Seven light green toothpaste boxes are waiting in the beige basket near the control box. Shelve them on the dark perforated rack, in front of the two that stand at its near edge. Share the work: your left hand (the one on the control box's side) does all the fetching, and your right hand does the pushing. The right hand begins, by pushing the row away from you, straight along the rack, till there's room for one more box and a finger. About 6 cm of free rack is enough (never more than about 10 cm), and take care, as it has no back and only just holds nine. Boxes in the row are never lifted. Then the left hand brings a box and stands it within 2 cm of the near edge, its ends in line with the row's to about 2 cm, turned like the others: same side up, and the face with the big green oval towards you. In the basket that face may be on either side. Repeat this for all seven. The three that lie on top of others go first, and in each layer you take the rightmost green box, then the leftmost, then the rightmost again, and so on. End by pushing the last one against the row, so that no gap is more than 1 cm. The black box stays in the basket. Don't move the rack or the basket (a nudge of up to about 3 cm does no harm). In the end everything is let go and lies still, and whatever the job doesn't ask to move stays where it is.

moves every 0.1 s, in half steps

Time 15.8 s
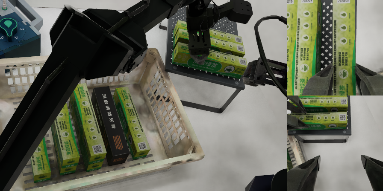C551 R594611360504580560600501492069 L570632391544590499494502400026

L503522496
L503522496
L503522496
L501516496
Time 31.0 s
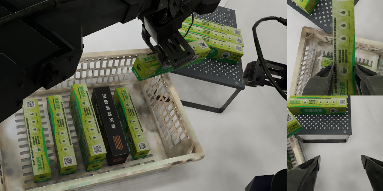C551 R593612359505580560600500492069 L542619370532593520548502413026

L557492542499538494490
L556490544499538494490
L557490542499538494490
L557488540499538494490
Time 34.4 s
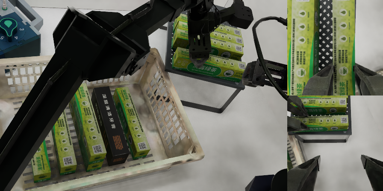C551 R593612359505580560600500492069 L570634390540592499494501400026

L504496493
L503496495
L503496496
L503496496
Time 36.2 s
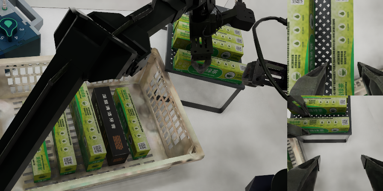C551 R593612359505580560600500492069 L571634388540592497493500400048

L495498505
L496498507
L496498507
L497470505502500500505
L499442504502500500505
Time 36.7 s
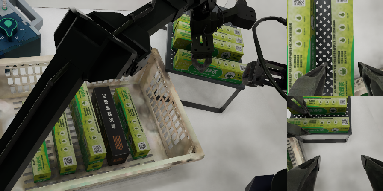C551 R593612359505580560600500492069 L571632388540592497493500400052

L491424506500498500505
L482414509
L458432496500512498500
L438452483503524496500
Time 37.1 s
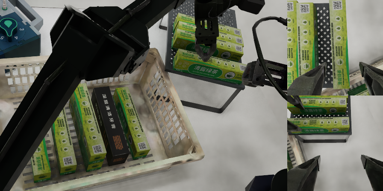C551 R593612359505580560600500492069 L568622387539592495487500401055

L422474472501532496500
L417486465498534498500
L440492474498522500500
L442502472498522500496
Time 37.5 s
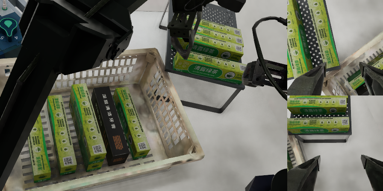C551 R593612359505580560600500492069 L556620383539591488468501405054

L437510467498528500500
L442510472498524500500
R494510509498500502500 L439514471496522499500
R489524516496500501500 L433520466496528499500
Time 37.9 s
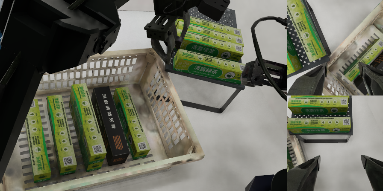C551 R592612360504580560600501493069 L547622378536591482451502413052

R491524516 L439520469496524499500
R490532520496502499500 L437522469496524499500
R485540525494502499500 L432526464496528499500
R487536522 L441522468496524499500
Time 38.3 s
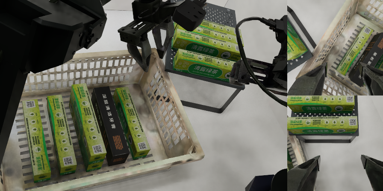C551 R589618364504582558600500493069 L537625373534591475437502423052

R487536524496502501500 L435524466496524501500
R485538525496502501500 L430528461496528501500
R489534524 L437524467496524501500
R487534524496502501500 L435526466496524501500
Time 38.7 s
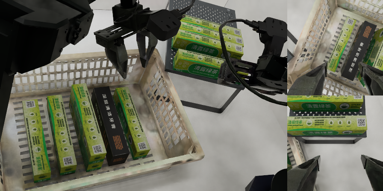C551 R587624367504583556600500493069 L528629368530591471426503433052

R484536527496502501500 L430530461494528501500
R487530526 L438526465493524503500
R485526525497502504500 L439528467493522503500
R484522527 L443528468495524503500
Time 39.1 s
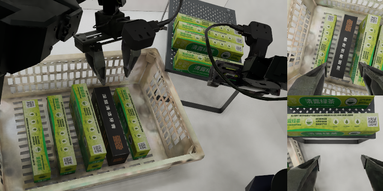C551 R584632371505585552600499493069 L517633363524591465414503449052

R484518527499502504500 L445530468495522503500
R487508524 L456524475496514501500
R487506522499504504500 L464522478496512501500
R490506520 L469520481496510501500
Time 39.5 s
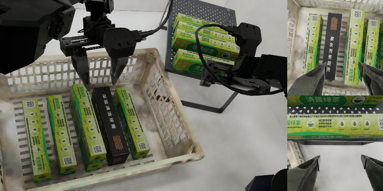C551 R582636373505587550600498493069 L511636360520591463409503459052

R490504520 L473520480495510503500
R492500519 L475516483495508503500
R491498516 L477516485496506501500
R492498517501502504500 L478516485496506501500
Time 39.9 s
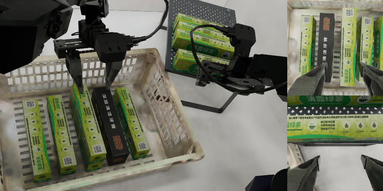C551 R581639375505587549600499492069 L508638359517591462407502464052

R492496517 L477516483494506501500
R494496517 L479514483496506501500
R495494513 L484512487496502501500
R498490512 L488508489
